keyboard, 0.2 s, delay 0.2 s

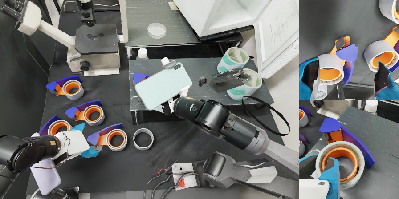R 31 530 292, -39 70 60, 84 0 55, 18. L -180 627 159, 15 92 35, -59 -20 78, 81. Camera 714, 6 88 47, 100 -7 0

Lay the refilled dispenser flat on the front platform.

R> a1 z25
